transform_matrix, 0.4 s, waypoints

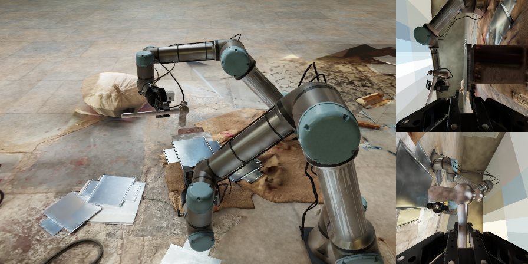R 582 0 333, -41 91 0, -13 -6 99, 22. L 498 186 183, 18 -98 0, 0 0 -100, 25. Camera 449 1071 908, 1 -85 -53, -100 -1 0
right matrix: -0.902 -0.127 -0.413 0.582 -0.409 -0.059 0.911 0.000 -0.140 0.990 0.001 0.333; gripper: 0.022
left matrix: -0.983 -0.002 0.182 0.498 -0.182 -0.003 -0.983 0.186 0.002 -1.000 0.003 0.183; gripper: 0.025

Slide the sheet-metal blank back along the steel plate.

right matrix: -0.902 -0.124 -0.414 0.588 -0.409 -0.059 0.910 0.003 -0.137 0.991 0.003 0.331; gripper: 0.000
left matrix: -0.732 0.000 0.682 0.428 -0.682 -0.005 -0.732 0.149 0.003 -1.000 0.003 0.245
